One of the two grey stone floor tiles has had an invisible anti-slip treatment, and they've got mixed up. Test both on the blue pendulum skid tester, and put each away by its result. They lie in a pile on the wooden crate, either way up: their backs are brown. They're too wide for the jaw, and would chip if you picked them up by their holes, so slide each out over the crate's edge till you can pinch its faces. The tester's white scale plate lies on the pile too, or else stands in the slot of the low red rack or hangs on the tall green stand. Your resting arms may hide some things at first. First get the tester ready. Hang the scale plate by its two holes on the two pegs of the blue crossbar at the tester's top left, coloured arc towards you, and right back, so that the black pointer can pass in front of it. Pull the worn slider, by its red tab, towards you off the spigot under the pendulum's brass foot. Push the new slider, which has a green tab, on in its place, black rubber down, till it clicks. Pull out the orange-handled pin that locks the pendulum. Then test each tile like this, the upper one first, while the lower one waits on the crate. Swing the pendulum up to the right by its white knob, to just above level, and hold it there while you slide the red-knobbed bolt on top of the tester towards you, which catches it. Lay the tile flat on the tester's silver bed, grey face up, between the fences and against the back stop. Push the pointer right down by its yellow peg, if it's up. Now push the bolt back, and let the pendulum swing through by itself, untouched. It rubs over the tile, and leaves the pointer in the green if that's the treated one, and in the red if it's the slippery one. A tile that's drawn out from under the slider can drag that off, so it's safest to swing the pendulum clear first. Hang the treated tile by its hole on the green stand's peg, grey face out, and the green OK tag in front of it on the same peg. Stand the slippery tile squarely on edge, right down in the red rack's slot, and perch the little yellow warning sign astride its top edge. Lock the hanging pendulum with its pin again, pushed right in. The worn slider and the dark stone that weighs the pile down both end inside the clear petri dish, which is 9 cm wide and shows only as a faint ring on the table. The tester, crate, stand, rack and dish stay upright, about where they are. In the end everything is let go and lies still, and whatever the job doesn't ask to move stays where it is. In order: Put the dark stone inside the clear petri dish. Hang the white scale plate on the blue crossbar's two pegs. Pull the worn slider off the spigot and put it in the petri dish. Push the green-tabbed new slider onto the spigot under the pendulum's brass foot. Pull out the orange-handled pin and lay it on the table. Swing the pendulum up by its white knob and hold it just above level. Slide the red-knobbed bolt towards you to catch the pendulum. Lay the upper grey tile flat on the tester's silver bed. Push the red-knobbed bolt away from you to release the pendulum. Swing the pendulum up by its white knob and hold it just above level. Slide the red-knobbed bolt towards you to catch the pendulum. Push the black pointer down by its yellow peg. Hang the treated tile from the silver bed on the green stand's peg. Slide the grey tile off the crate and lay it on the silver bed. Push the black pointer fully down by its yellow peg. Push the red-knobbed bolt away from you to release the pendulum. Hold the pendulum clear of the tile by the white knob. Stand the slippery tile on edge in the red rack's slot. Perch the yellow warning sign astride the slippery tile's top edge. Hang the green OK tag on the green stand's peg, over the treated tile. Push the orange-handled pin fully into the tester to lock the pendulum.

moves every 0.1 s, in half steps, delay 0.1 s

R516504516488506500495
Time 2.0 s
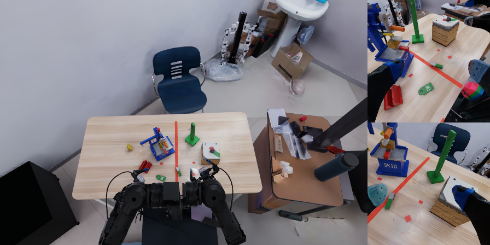C561 R518793347462530588588482544093e552758255 L458788329573524564565504424094e422751249

R534510532477512499495 L503496501
R549506551469518499481 L503496501
R555506558465520499484
R558504564464520497481 L501496502
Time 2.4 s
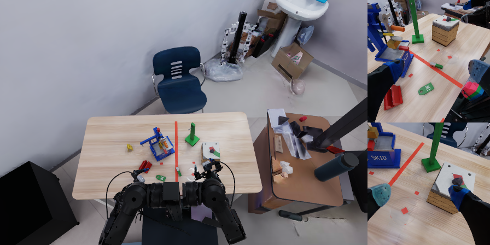C561 R528798355473552581593493535073e554763262 L458788329573524564565504424094e422751249

R559502565466520496488 L501496502
R560502567466520496491
R562506566464522497500
R553508558471518498500
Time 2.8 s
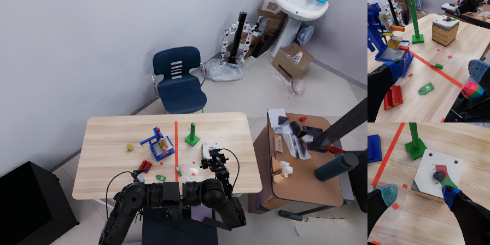C561 R540800367485571568597499522063e557769277 L458788329573524564565504424094e422751249

R538512548478514498500
R518530531488506500500
R504538523
R498530508
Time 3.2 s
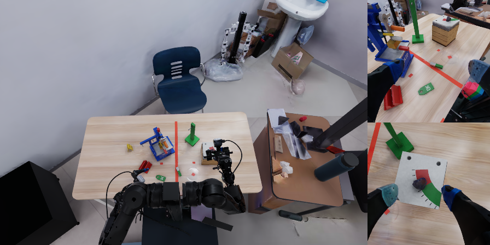C561 R544804373489576564598499518063e559772286 L458788329573524564565504424094e422751249

R495512503
hold
hold
hold
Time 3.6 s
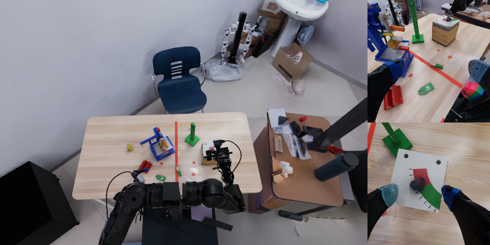C561 R544806373489576564598499518063e558772287 L458788329573524564565504424094e422751249

hold
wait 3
R493516504
R487532510
R485540511
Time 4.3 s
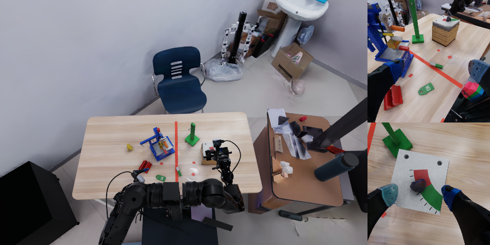C561 R542808374489576564598499518063e557773287 L458788329573524564565504424094e422751249

R492538511
R499522507498502501460
R501508502498502501460
R501500502500500500460
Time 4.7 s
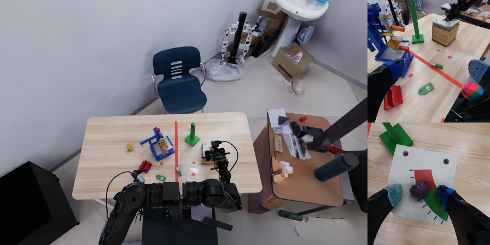C561 R541813376488577563598500518031e555774289 L458788329573524564565504424094e422751249

R501500502500500500470
R500500500500500500472
R500500500500500500472
R500500500500500500472
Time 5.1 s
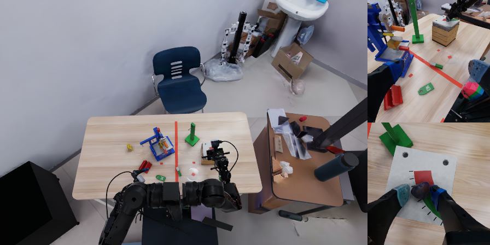C561 R541813376489577563598500518029e556774289 L458788329573524564565504424094e422751249

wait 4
R498476497
R495454496
R477450483
R467460470503500501490
R441482444500498504490
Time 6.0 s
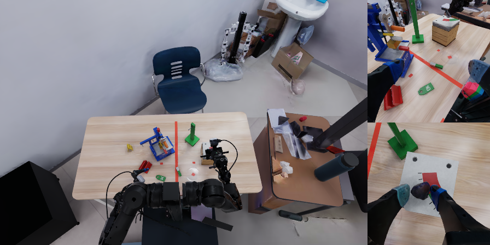C561 R537805373487576563598501519029e555774286 L458788329573524564565504424094e422751249

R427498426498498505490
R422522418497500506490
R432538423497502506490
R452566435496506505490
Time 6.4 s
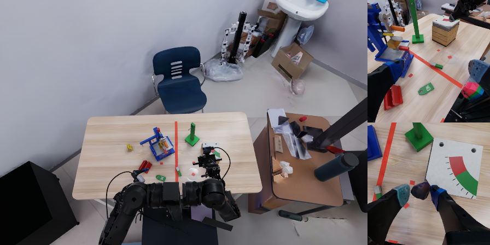C561 R524808360487576564598502518013e551774277 L458788329573524564565504424094e422751249

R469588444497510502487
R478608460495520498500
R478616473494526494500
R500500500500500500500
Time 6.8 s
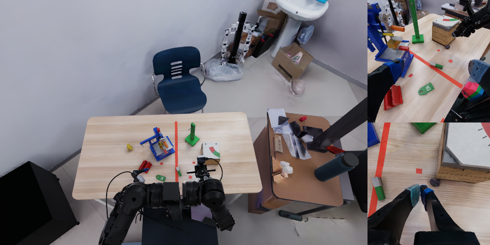C561 R518826352493577563600503507000e544774270 L458788329573524564565504424094e422751249

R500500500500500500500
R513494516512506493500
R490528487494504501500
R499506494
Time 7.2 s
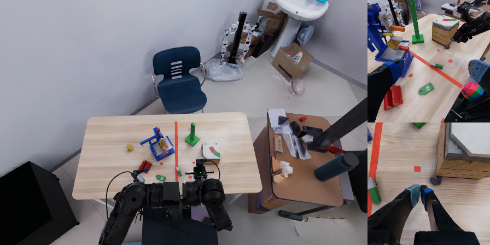C561 R519825353495575566600501506000e541775270 L458788329573524564565504424094e422751249

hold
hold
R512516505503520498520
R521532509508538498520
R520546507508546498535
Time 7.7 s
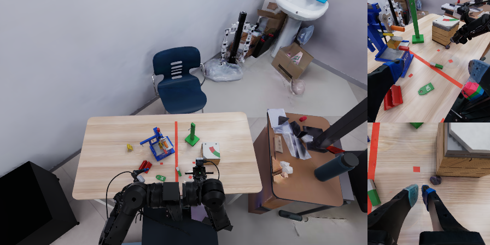C561 R521829354507573568600500490023e535776270 L458788329573524564565504424094e422751249

R522546511509546495522
R520544512507546496518
R522542511508546498508
R514526508506528499505
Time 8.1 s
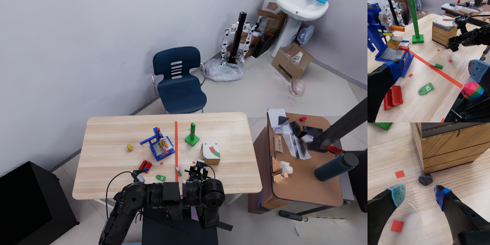C561 R525836356527568568593499463045e526778272 L458788329573524564565504424094e422751249

R504512503500510500500
hold
hold
hold
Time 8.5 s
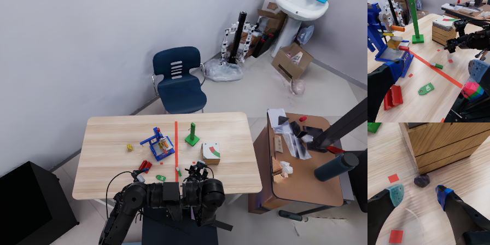C561 R525837356530568567591499459046e522779274 L458788329573524564565504424094e422751249

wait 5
R506510506
R509522511
R510526513
R507524512
R505522513
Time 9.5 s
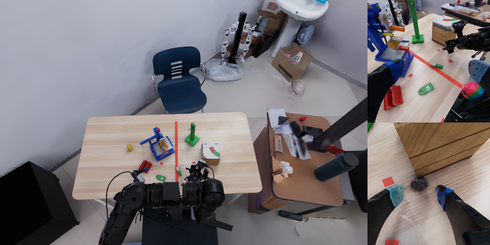C561 R527842358531568567591499458046e522780277 L458788329573524564565504424094e422751249

R505522513e515508523
R502514508500498500460e516506516
R503504505500496496460
R503500501501498497468
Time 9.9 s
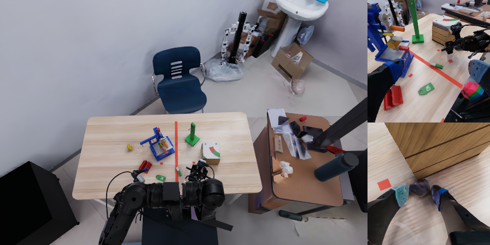C561 R527845360531568566591500458029e523781280 L458788329573524564565504424094e422751249

R502500499501498497472
R502500499501498497472
R502500499500498500472
hold
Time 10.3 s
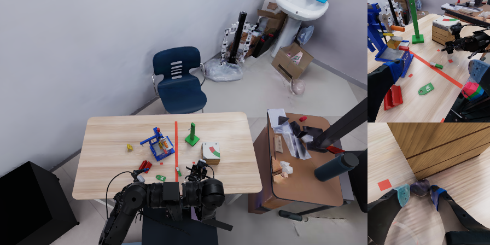C561 R528844360531568567591500458029e523781280 L458788329573524564565504424094e422751249

hold
hold
hold
R492482493502490499490
R483462486502482499490
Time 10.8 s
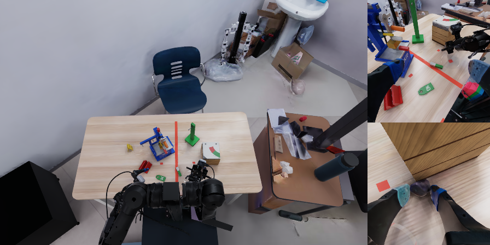C561 R527842360529567568592499462029e526780278 L458788329573524564565504424094e422751249

R469462474502468499490
R456470467503460501490
R450488459498454501490
R446498457498452501490
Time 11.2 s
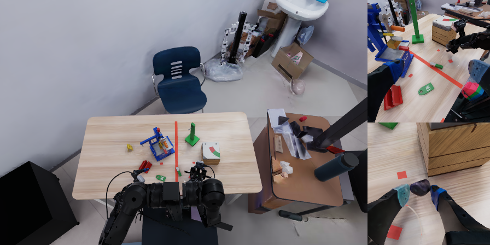C561 R519837354508566574599500489029e533778272 L458788329573524564565504424094e422751249

R448504460499452498490
R451508461499456498490
R468520476500472500490
R486532487498488501490
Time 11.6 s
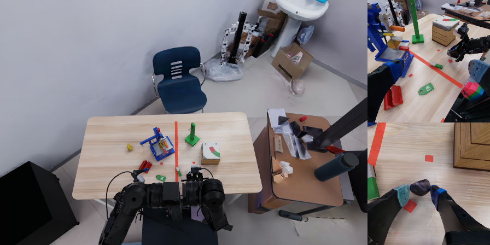C561 R511839348490567574599499514029e537776270 L458788329573524564565504424094e422751249

R499536494
R499528503
R497516504
R495506503
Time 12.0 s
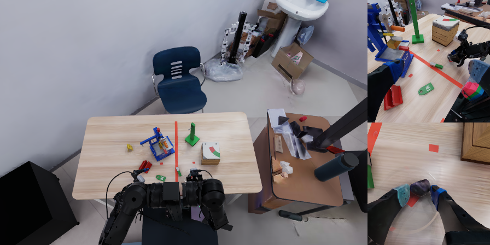C561 R512844348490567574599498515029e537777271 L458788329573524564565504424094e422751249

R497502502
hold
hold
hold
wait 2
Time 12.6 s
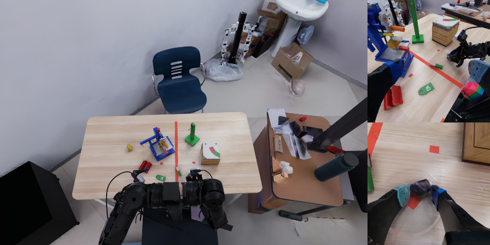C561 R511844349490566574599499515029e537777272 L458788329573524564565504424094e422751249

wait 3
R506500503
R512500509
R518500513
R521500513
R527500515
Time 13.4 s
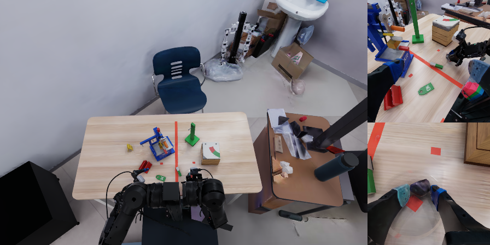C561 R512844350488567573599501515029e538777272 L458788329573524564565504424094e422751249

R528500517
R520500512
R515500506
R507500501
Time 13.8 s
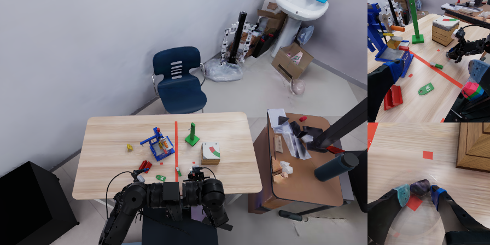C561 R514844352488567573599501515029e539778274 L458788329573524564565504424094e422751249

R507500501
R507500501
R507500501
R504500500
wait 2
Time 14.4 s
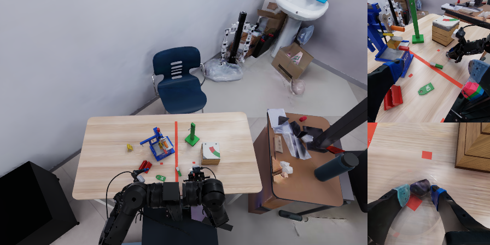C561 R515844352488567573599500515029e539778274 L458788329573524564565504424094e422751249

hold
R502500499500500500514
R502500499500500500509
R501500502500500500507
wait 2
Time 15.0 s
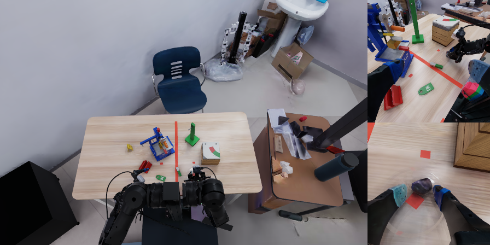C561 R515844352489567573599500515037e540777273 L458788329573524564565504424094e422751249

hold
R498474501
R498448501
R505426504503496498500
R510424506500494496500
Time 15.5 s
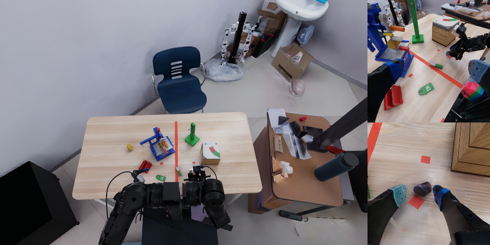C561 R515837352488568573599500516037e543776272 L458788329573524564565504424094e422751249

R526410510494492490500
R538394515491490484500
R542388522488496486500
R539394524482502489500
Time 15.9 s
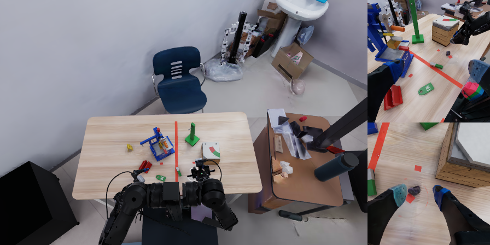C561 R523820353492576564598492521037e550773274 L458788329573524564565504424094e422751249

R538414552482510496500
R544430574484516500500
R550456598483520503500
R553472612482522505500
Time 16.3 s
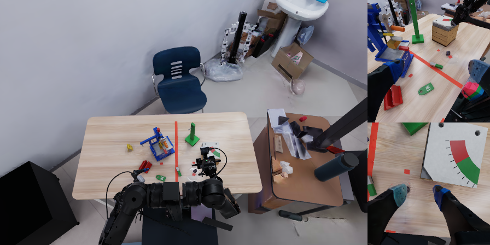C561 R531808364498586551599495512037e553775289 L458788329573524564565504424094e422751249

R552488613485520506500
R545496605487518505500
R531512576490512506500
R519518554493508504500e501482552
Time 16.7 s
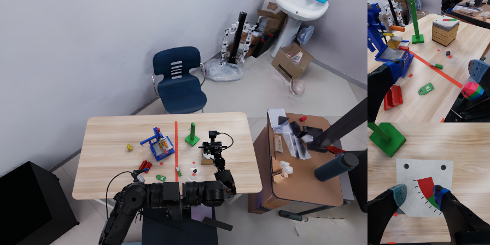C561 R541808384501591542600499499037e551774308 L458788329573524564565504424094e422751249

R504532523e505490522
R500534509
R504528503
R500524500
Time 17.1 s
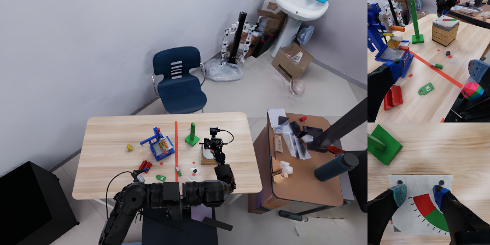C561 R542813387501591541600500498037e551773312 L458788329573524564565504424094e422751249

R497514499
R494508497
R494506497
R493506495
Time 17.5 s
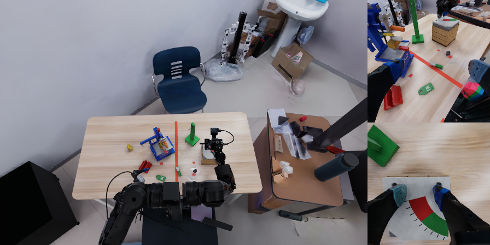C561 R542814387502591541600499497037e551773312 L458788329573524564565504424094e422751249

R494506497
R494506497
R494506497
R495504496
R497504495
R498504497
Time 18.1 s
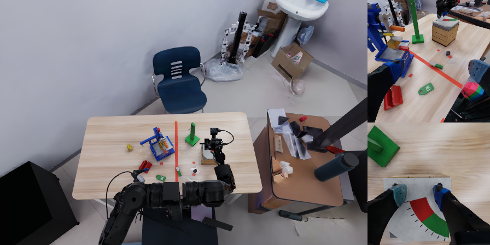C561 R542814387502591542600499498037e551773313 L458788329573524564565504424094e422751249

R498504497
R498504497
R498504497
R498504497
R498504497
R498504497
R498502497
R498502497
R498502497
R498502497
R498496508
R496488521
R495488540
R494490556
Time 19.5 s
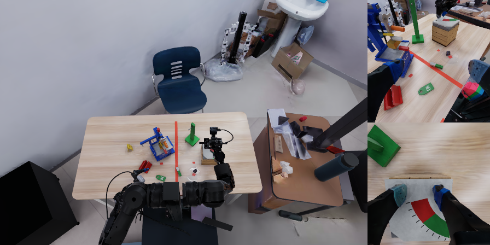C561 R541814391501592539600500499037e549772316 L458788329573524564565504424094e422751249

R500500546
R506510527506502499500
R510502517506502499500
R510494510
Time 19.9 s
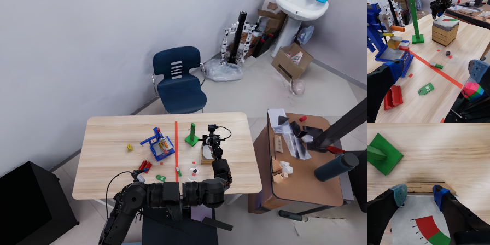C561 R540817394501592540600500500037e547772319 L458788329573524564565504424094e422751249

R510490497
R509486491
R511488482
R514488481
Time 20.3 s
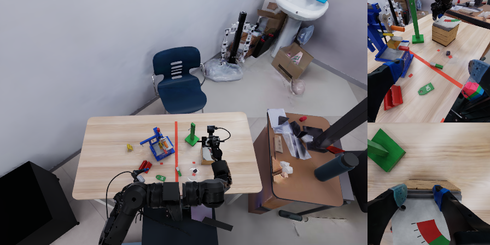C561 R538817391499591540600500501037e548773316 L458788329573524564565504424094e422751249

R515490478
R515494473
R516494471e526498472
R515496469e528496473
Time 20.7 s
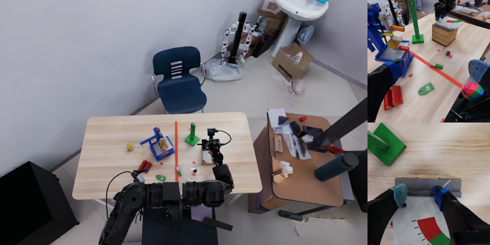C561 R538816385499591542600501501037e550774311 L458788329573524564565504424094e422751249

R516498480
R513500490
R513480502
R512460509
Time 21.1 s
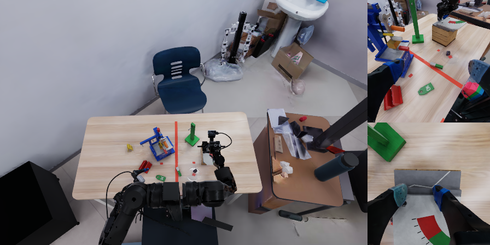C561 R538816383499591541600501501037e553773309 L458788329573524564565504424094e422751249

R518444508508492493500
R526432513521482488500
R531434501530472481500
R529444486534466479500
